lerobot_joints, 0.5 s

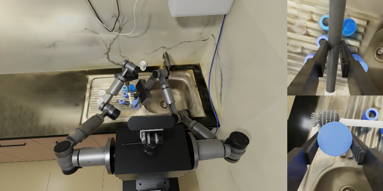R joints 161 -124 -74 -43 2 109 -77, 409 78 292, -11 46 -88, 97 23 0, 38. L joints -150 -119 116 -50 2 106 -50, 576 133 300, 23 6 -97, 23 -97 -1, 15. Camera -175 23 1314, 53 -1 -84, -5 -100 -3
{"right_j1.pos": 160.8, "right_j2.pos": -123.9, "right_j3.pos": -73.7, "right_j4.pos": -43.2, "right_j5.pos": 1.6, "right_j6.pos": 108.8, "right_j7.pos": -76.9, "right_grip.pos": 41, "left_j1.pos": -150.3, "left_j2.pos": -118.9, "left_j3.pos": 115.6, "left_j4.pos": -50.0, "left_j5.pos": 1.6, "left_j6.pos": 105.8, "left_j7.pos": -50.2, "left_grip.pos": 17}

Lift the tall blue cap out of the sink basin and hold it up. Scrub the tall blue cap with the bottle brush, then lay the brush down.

{"right_j1.pos": 160.8, "right_j2.pos": -123.9, "right_j3.pos": -73.7, "right_j4.pos": -43.2, "right_j5.pos": 1.7, "right_j6.pos": 108.8, "right_j7.pos": -76.9, "right_grip.pos": 0, "left_j1.pos": -153.1, "left_j2.pos": -119.0, "left_j3.pos": 114.3, "left_j4.pos": -45.0, "left_j5.pos": 0.6, "left_j6.pos": 102.5, "left_j7.pos": -50.6, "left_grip.pos": 0}
